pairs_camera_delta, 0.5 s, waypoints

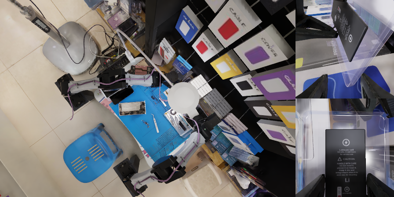R 260 71 1147, -9 -47 88, 78 -58 -23, 46. L 237 -17 1144, 82 53 24, -19 -14 97, 37. Camera 1195, 0 -5 -100

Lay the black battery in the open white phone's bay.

R: position x=-31 y=+53 z=-60 rotation rx=+0.4 ry=-1.5 rz=+11.7 grip=-5 | L: position x=-3 y=+3 z=+15 rotation rx=+0.7 ry=-10.1 rz=-3.6 grip=+1
